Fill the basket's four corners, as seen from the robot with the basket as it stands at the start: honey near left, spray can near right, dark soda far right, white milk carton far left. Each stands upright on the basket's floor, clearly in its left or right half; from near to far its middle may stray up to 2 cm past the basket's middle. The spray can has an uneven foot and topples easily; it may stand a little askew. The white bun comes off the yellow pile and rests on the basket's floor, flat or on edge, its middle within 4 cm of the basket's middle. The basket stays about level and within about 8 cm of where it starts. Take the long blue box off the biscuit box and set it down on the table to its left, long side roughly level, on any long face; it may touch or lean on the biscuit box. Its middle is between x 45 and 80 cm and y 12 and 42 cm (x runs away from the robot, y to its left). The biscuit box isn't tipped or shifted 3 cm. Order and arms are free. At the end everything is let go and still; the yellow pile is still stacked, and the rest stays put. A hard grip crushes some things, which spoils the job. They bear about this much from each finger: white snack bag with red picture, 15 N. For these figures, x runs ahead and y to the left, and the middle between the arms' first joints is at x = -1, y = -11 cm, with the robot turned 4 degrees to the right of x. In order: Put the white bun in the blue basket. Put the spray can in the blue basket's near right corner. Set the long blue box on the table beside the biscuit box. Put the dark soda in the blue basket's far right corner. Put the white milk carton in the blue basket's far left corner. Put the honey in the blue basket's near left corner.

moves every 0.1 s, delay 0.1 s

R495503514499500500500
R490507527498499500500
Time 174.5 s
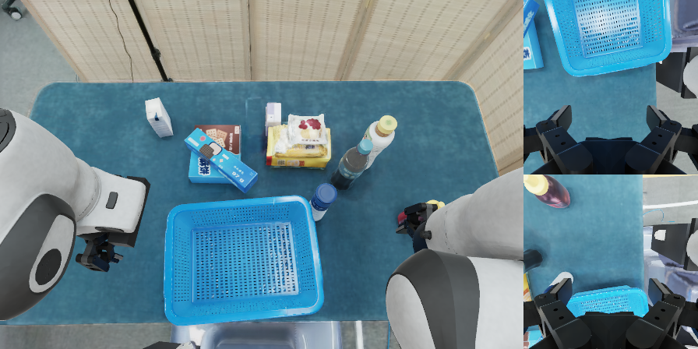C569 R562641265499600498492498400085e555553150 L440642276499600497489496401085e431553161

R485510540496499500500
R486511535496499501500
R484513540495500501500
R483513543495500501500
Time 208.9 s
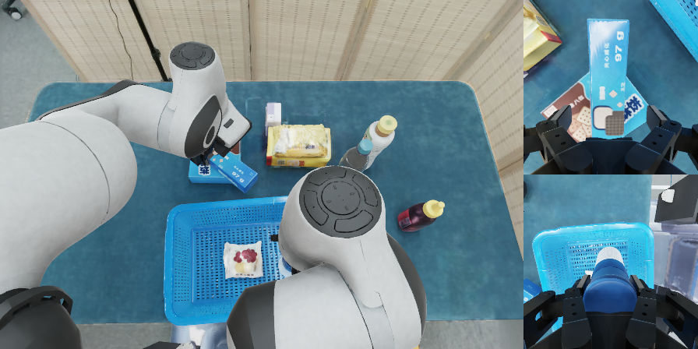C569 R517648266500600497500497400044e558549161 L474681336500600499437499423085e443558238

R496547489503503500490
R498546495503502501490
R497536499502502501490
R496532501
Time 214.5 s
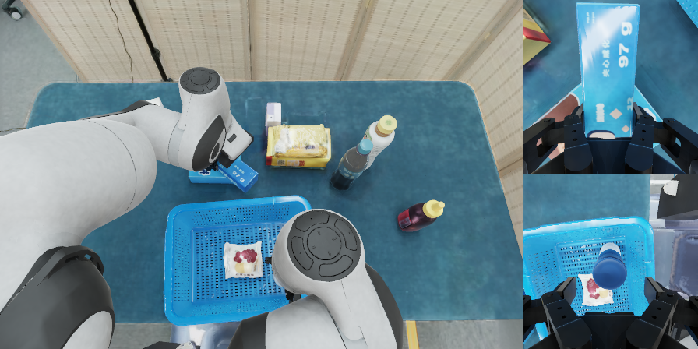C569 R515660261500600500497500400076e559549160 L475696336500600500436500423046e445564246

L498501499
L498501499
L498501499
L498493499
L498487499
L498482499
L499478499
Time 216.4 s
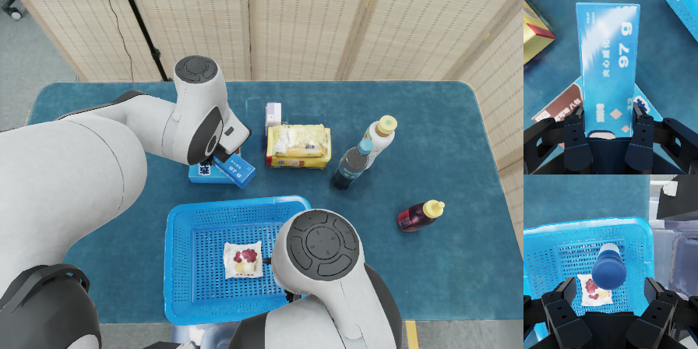C569 R515660261501600500498500400076e559549161 L473688336499600500436499423046e444561242

L504495499
L503499499
L501503500
L500503500
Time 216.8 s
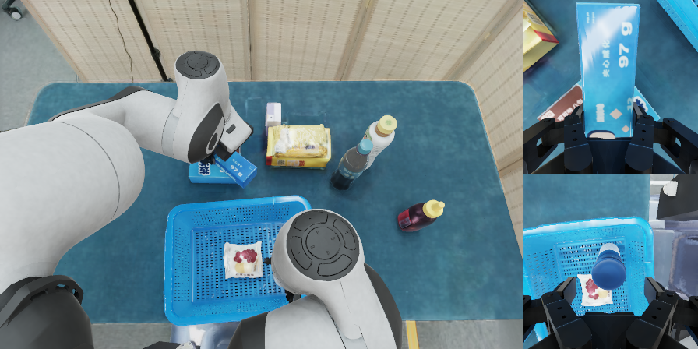C569 R515660261501600500498500400076e559549161 L474685336499600500435499424046e444559240

L500503501
L500503501
L500503501
L500503501
L501503501
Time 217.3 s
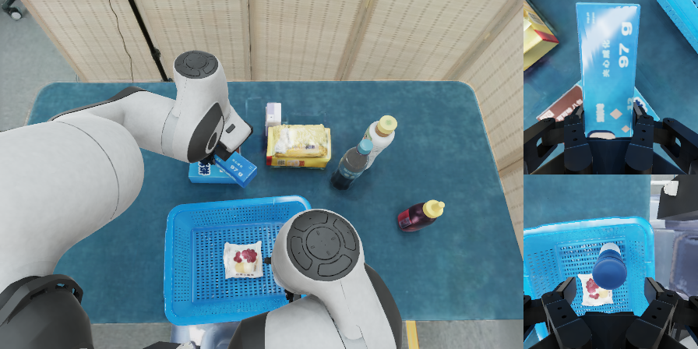C569 R515660261500600500498500400076e559549161 L474686336499600500436499423046e444559240

L501502501
L501501501
L501500502
L500500502
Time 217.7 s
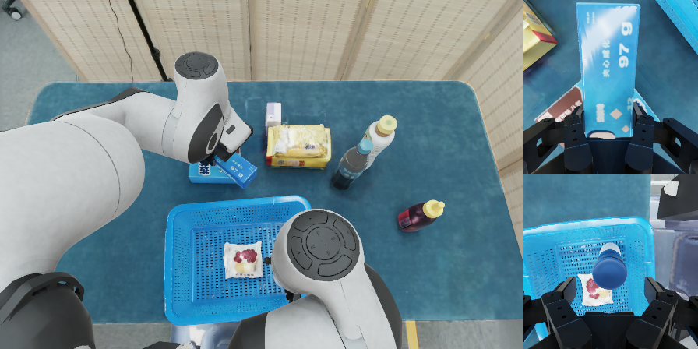C569 R515660261500600500498500400076e558549161 L474686335499600499436499423046e444560241

L500500502
R508497512500500500509 L488492501
R516494524500500500509 L476484500501502500490
R523490536500500500507 L465477499
R519491532 L469478497
R518490535 L464478491500502500490
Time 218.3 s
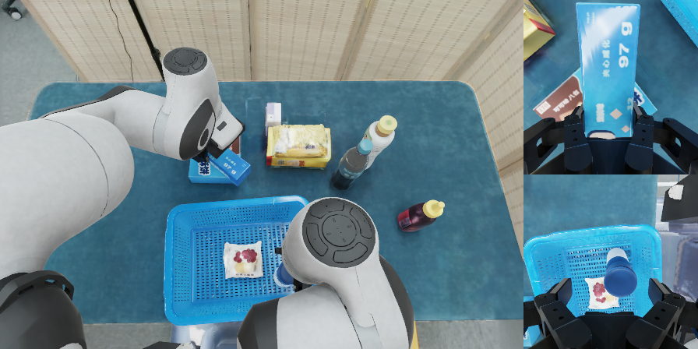C569 R519659265500600501497501400085e558548162 L470685337500600500436500423046e442559241

R518491537 L461481487
R521489541 L455483485498503500490
R516491533 L463486485498503501490
R518491534 L461487485499503501490
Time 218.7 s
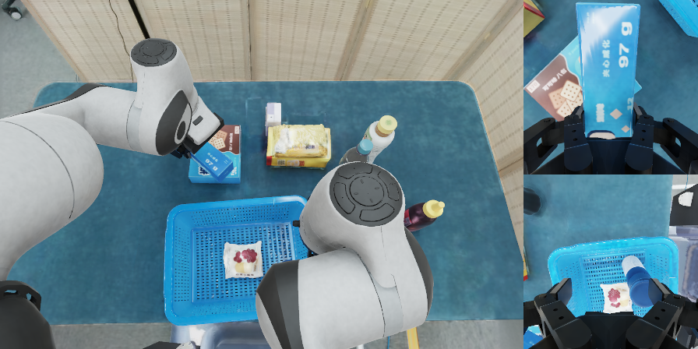C569 R526656276500600502497502400085e556547168 L458680337501600501434501425046e439557237

R519491535 L460488485
R522489540497499499500 L456487485
R518490532497499499500 L464489486499502500490
R519490533497499499500 L462493486
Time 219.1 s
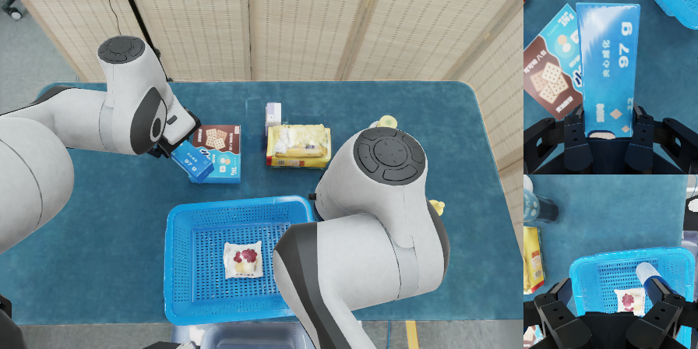C569 R532654286499600503497503400085e556546175 L447678336500600501433501426046e436555234

R520490534497499499500 L461497485499503500490
R523488538497499499500 L456500485499503501490
R518490531496500499500 L466499486
R520490533496500499500 L468508488500502500490
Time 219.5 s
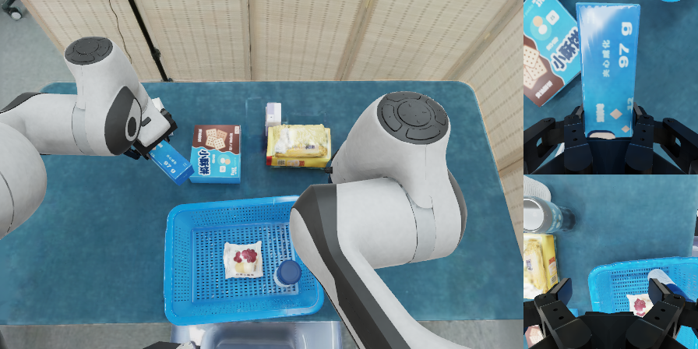C569 R538651295499600503498503400085e556545183 L435678335500600500432500427046e433554233

R521491535496500499500 L471516489500503500490
R524489540497499499500 L470525490501503500490
R519491532497499499500 L476522493
R520492533497499499500 L481531495
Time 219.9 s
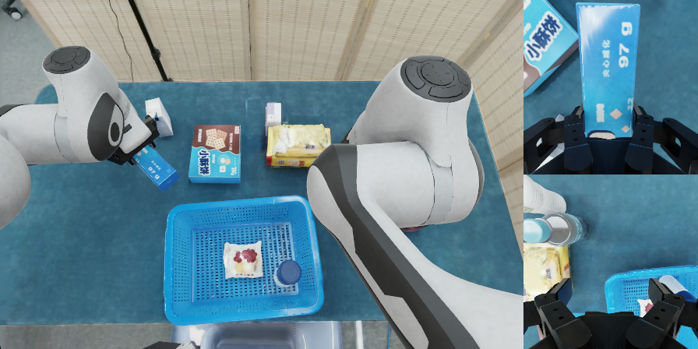C569 R544649305499600503497503400085e556546190 L426682332500600499430499428046e431555234

R521492535497500499500 L487537497501503500490
R522491537497500498500 L490542498501503500490
R519493532497500498500 L492536499
R517496529496499499500 L494533499
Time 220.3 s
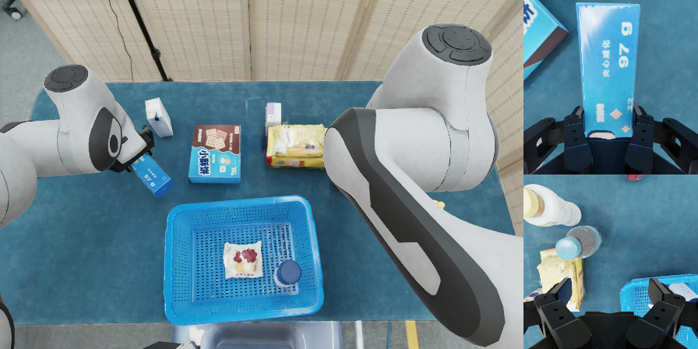C569 R550647314499600503497503400085e556546198 L422692331501600499429500430046e429558239

R514500525496499499500 L496528500
R512501522497499499500 L497524501
R511501519497500499500 L498521501
R509500516497500499500 L498517501
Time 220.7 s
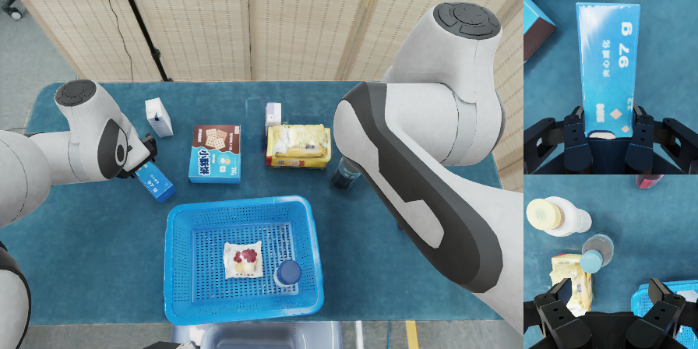C569 R554647320499600502498502400085e557548204 L421699331501600499429500430046e429561243

R508499513497500499500 L497514502
R507498511 L497512502
R506498510 L497511502
R506498509 L497511503
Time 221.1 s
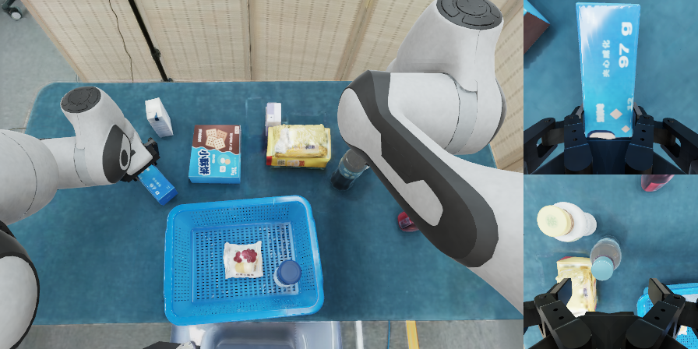C569 R556648324499600502497502400085e557549209 L421704331501600499429500430046e428563246

R506498509 L498511503
R505498507 L498508503
R504498505 L498505503
R503497503 L498503504
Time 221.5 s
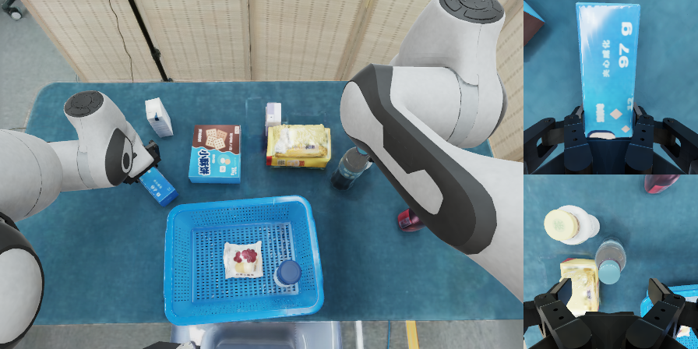C569 R557648326499600502497502400085e557550210 L421707330501600499429500430046e428564248

R502497501 L498501504
R501497501 L498501503
R501497501 L498501502
R501498501
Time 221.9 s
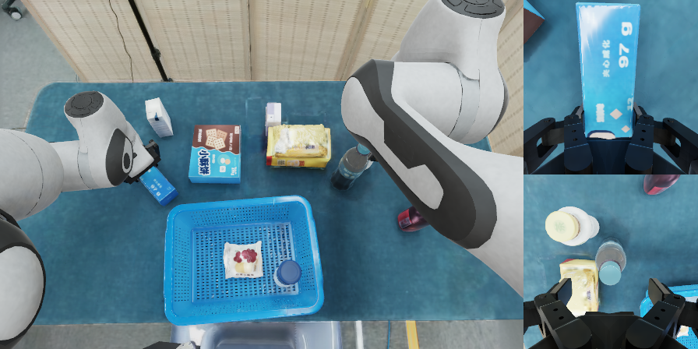C569 R558648327499600501497501400085e557550211 L421707331501600500428500430046e428564248

hold
hold
hold
hold
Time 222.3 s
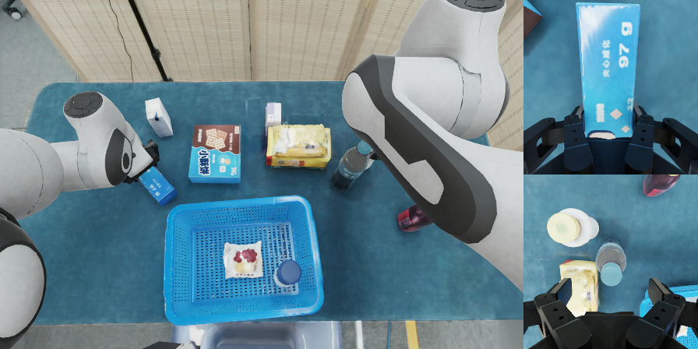C569 R558647327500600500498500400085e558550212 L420708331500600500428500430046e428565248

hold
hold
hold
hold
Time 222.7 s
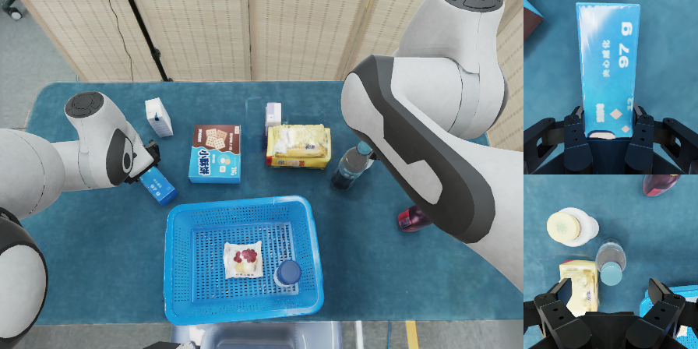C569 R558647327500600500498500400085e557550212 L420708331500600500428500430046e428565248

hold
R500509499500500500475 L500500500500500500533
R500518499500500500475 L500500500500500500533
R500523499500500500478 L500500500500500500533
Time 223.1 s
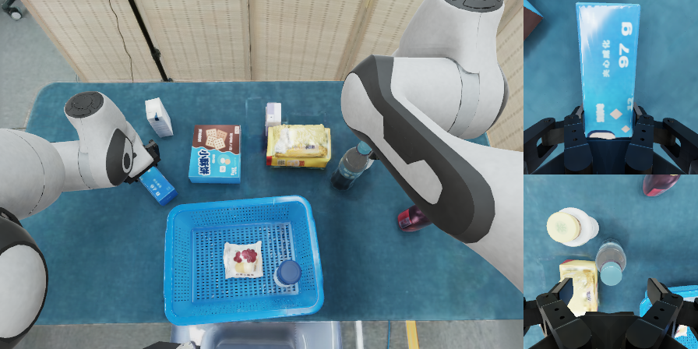C569 R558648327500600499498499400078e557550213 L420708331500600500428500430050e428565248

R500525500501500500487 L500500500500500500526
R500523501 L500494499500500500517
R500520501 L500488499499500500508
R500516500 L500475498
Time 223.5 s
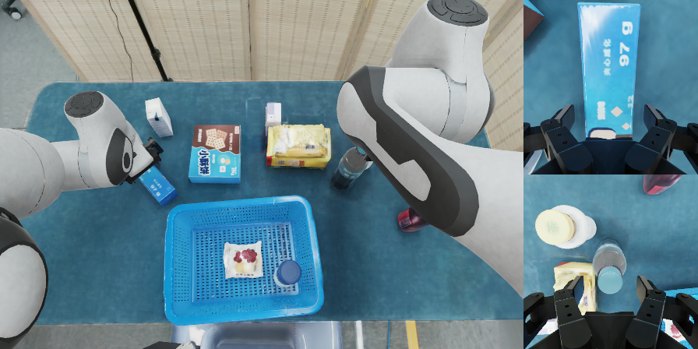C569 R558654327500600498498498400060e557551215 L420707332500600500428500430079e428564248

R500514500 L501463497
R500510500 L501453494
R500508500 L501450492
R500506500 L501460491
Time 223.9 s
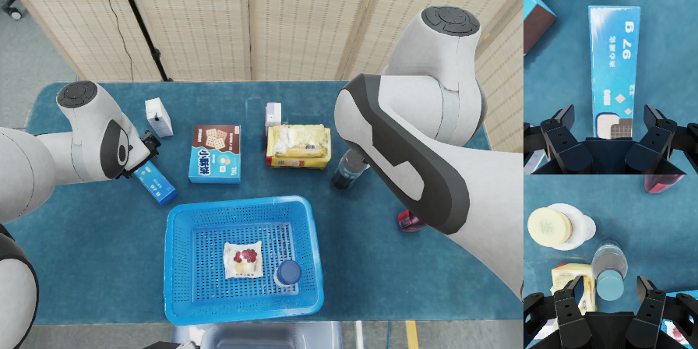C569 R558657327500600498498498400060e557552216 L420700334500600501428501430079e429562245

R500505500 L500474490
R500504500 L500488489
R500504500502500500460 L500496488
R500503500502500500460 L500499488
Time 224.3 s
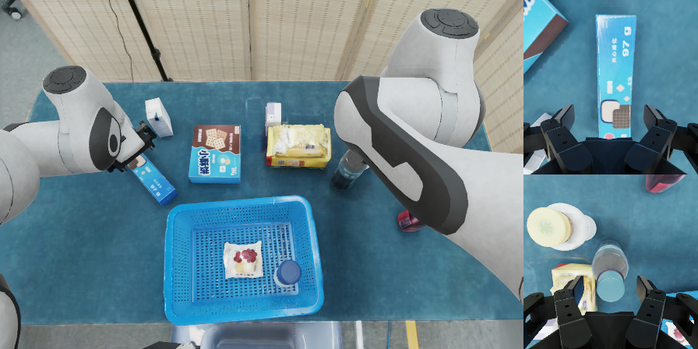C569 R558657327500600499498499400058e557552216 L420692334500600502428502431079e429558240

R500502499501500500460 L500499488
R500500499501500500460 L500499488
R500499499500500500462 L500498490
R500498499500500500471 L500497493
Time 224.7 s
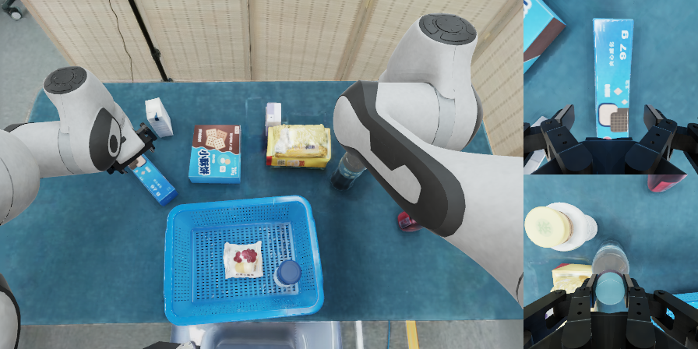C569 R558659327500600500498500400029e557552216 L421692333501600500428501430079e429558240

R500498499500500500472 L499496495
R500498499500500500473 L499497497
R500498499500500500473 L499498499
R500498499
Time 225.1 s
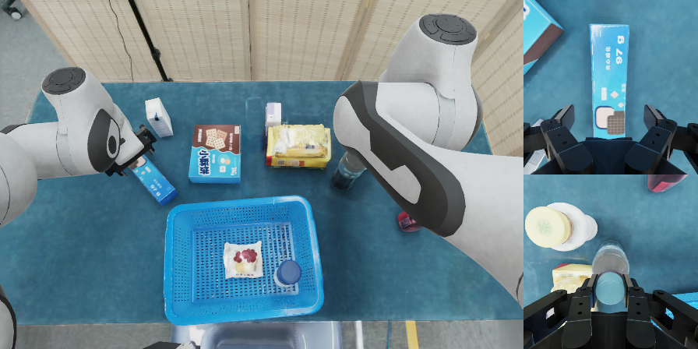C569 R558659327500600500498500400028e557552216 L421691331501600499428500430079e429558239

R500498499
R500498499
R500498499
R500490499
R500484499
R500479500
R500476500
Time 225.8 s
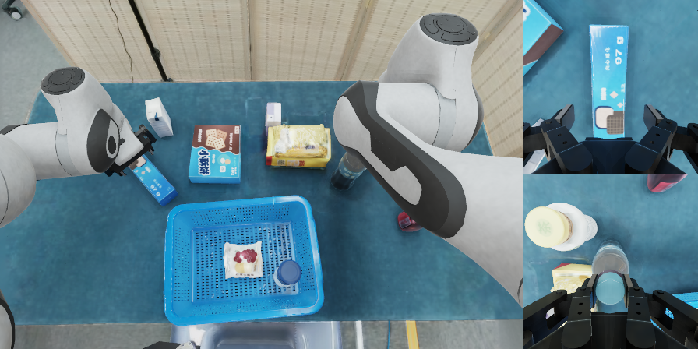C569 R558658327500600500498500400027e557551215 L421691331501600499428500430079e429557238

R500475500
R500477501
R500479503
R500480504
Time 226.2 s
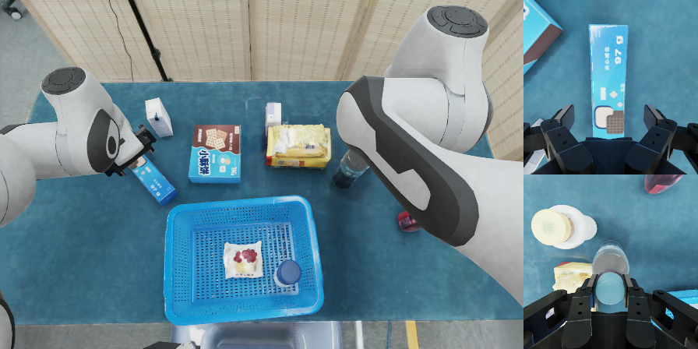C569 R558654326500600500498500400027e557550213 L420691331500600499428500431079e429557238

R500480504
R500482505
R500485505
R500487505
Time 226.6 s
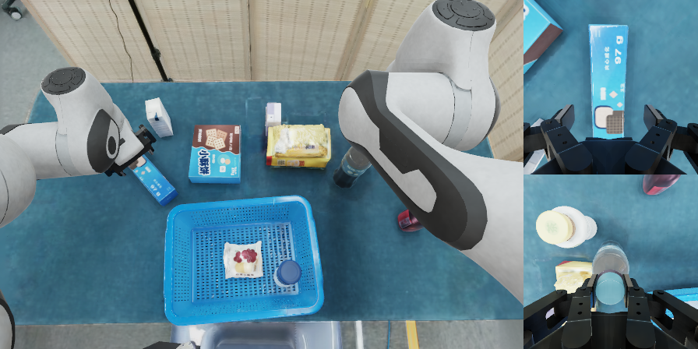C569 R558651326500600500498500400027e557550212 L420691331500600499428500430079e429557238

R500489505
R500490505
R500491505
R500494504
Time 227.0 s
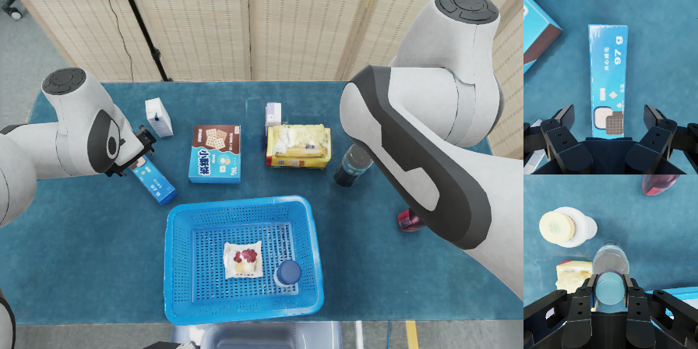C569 R558649326500600500498500400027e557550212 L420691331500600499428499430079e429557239

R500498503
R500501502
R500503501
R500504501
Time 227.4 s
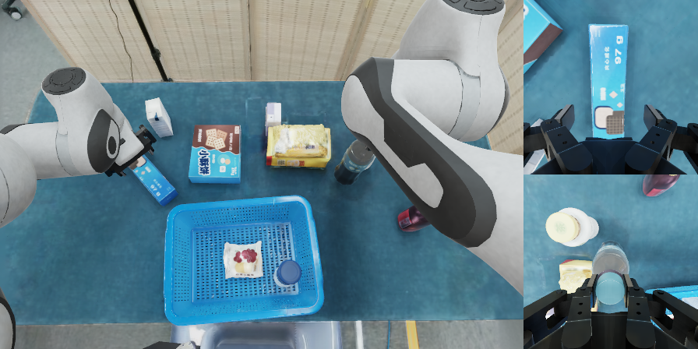C569 R558647327500600500498500400027e557550212 L420691331500600499428500430079e429557239

R500503501
R500503501
hold
hold
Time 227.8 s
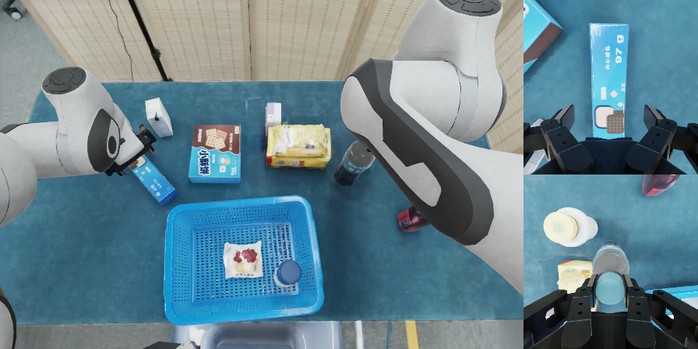C569 R558648327500600499498499400027e557550212 L420691331500600499428500430079e429558239

hold
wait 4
R495478496 L502479509501508500506
R489457491 L504458517501515500506
R481449482 L506456529500520500500
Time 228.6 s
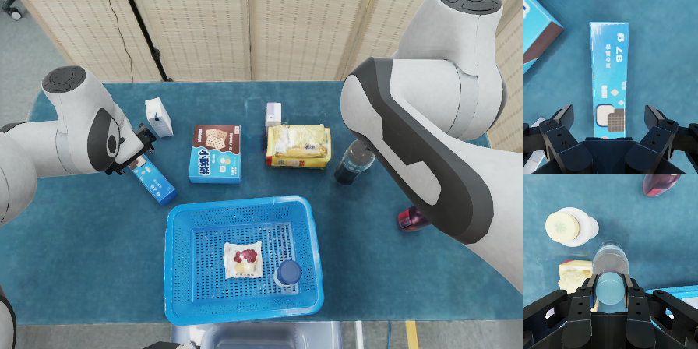C569 R558647327500600500498500400027e557550211 L420690333500600500427500432083e429558239

R474448473 L509460536499520500500
R470454467 L509471541499520500500
R477470471 L507485530499515499500
R476480468 L507497534498515499500
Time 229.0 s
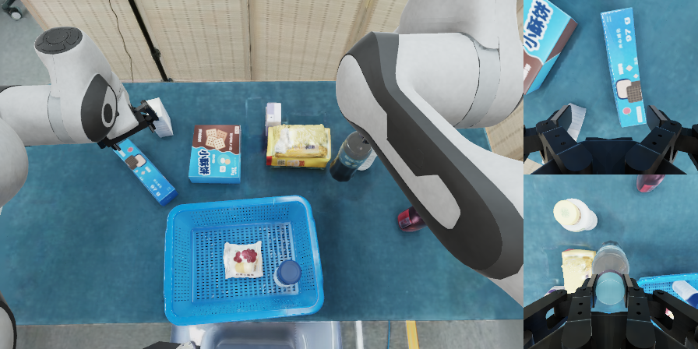C569 R551633323500600501499501400027e556548205 L423678343499600502416500446085e430558239

R475487465 L507505537497515499500
R470489460 L508507545497517499500
R475491465 L506506538498514499500
R473489463 L507506540498515499500
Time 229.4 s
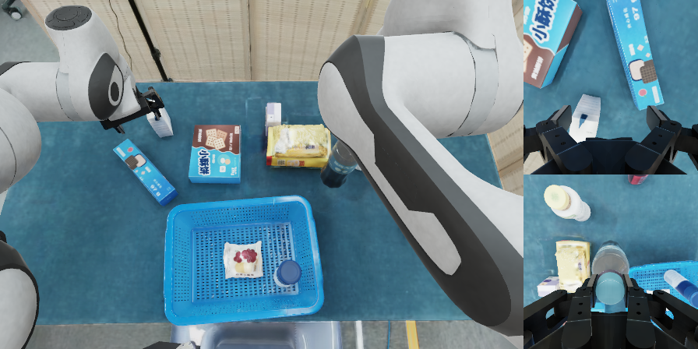C569 R543628317500600500499500400027e556547199 L425678353499600501410499457085e430562246

R472488461 L507505542498516499500
R469488458 L508503547498517499500
R475491463 L507502539499514499500
R473491462 L505502527499510498500
